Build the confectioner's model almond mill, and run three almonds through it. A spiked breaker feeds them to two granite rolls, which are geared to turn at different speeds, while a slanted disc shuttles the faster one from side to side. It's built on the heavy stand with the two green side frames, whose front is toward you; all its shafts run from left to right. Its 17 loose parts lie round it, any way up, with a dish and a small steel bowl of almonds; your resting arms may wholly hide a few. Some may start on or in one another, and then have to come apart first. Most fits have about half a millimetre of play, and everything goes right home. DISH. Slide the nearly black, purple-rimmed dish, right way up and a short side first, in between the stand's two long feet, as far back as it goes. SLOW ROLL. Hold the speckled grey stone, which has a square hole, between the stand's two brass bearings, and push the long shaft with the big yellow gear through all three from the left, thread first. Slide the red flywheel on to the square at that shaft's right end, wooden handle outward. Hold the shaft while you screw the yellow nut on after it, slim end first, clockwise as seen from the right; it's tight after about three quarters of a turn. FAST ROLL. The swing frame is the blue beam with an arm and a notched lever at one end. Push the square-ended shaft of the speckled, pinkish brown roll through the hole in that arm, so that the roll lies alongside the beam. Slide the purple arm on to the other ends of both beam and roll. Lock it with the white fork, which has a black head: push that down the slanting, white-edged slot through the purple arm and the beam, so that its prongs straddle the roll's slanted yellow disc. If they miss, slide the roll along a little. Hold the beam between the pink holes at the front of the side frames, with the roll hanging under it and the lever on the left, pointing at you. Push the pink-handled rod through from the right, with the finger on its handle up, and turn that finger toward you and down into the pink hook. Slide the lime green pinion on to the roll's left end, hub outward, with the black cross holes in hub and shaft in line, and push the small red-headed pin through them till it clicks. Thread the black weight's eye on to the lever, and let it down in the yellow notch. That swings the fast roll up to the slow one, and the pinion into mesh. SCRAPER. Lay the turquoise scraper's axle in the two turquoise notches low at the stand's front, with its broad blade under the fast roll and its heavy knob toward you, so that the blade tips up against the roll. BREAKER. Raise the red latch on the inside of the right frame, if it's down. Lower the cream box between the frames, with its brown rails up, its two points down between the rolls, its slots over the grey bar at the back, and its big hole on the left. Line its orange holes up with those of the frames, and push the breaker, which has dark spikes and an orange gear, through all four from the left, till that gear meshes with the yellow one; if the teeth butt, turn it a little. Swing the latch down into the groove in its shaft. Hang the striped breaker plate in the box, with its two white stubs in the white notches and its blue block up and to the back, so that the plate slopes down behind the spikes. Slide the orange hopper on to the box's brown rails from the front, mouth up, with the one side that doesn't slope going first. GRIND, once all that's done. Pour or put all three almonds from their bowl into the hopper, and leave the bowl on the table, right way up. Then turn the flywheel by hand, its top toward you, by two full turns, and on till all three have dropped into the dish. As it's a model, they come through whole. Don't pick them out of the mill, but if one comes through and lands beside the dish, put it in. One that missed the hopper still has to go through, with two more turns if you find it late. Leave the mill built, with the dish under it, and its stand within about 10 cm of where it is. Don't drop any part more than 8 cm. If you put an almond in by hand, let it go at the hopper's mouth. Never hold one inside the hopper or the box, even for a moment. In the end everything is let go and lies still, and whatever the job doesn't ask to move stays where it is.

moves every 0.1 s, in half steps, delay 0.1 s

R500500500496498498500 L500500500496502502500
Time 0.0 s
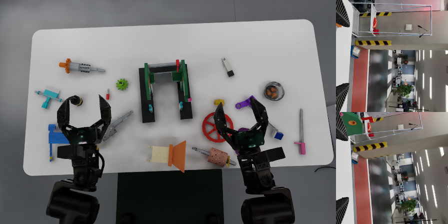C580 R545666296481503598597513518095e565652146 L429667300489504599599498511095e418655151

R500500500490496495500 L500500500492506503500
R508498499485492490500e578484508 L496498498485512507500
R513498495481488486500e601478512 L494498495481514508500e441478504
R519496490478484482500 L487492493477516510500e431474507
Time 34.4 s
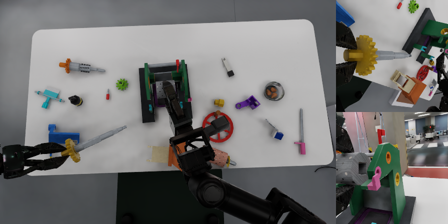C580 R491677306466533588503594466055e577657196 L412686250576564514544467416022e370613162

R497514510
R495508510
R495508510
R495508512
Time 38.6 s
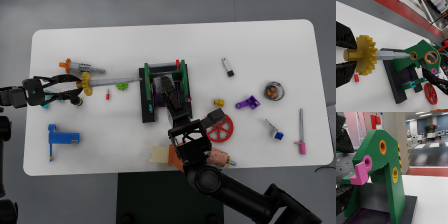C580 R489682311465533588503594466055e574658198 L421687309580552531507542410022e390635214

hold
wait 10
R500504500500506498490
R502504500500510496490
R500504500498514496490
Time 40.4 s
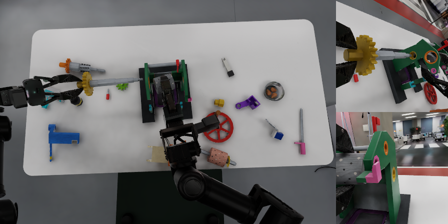C580 R490682311480534592502594466055e564660199 L421687309580552530507542410022e390635214

R496516518500508498490
R496520522e489494525
R494520518e499494526
R500500500500500500490
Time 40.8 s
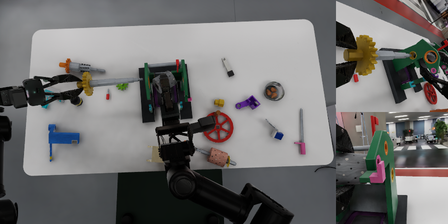C580 R490683315484533593500594467055e560660200 L421687309580552530507542410022e390635214

R500500500500500500490
R501502492
R503496492
R501498494
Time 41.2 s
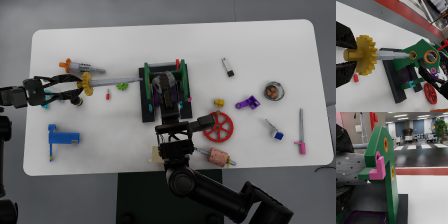C580 R490683314484533593500594466055e559660201 L421687309580552530507542410022e390635214

R502504496
R502502496
R504504496500506498490
R506506497501510494490
R500506496499510494490
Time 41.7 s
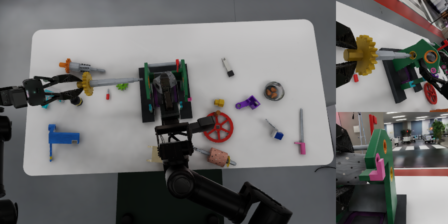C580 R491684314490534594501594466055e557660201 L421687309580552530507542410022e390635214

R498502498500510496490
R498496502502512496490e471494525
R500498500501514494490e469492531
R496494502501514492490
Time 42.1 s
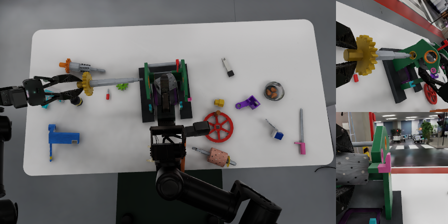C580 R492684314499534594501594466055e551660203 L421687309580552530507542410022e390635214

R496496500501514492490
R498498500501516492490
R500498500503516492490
R494490503505506494490
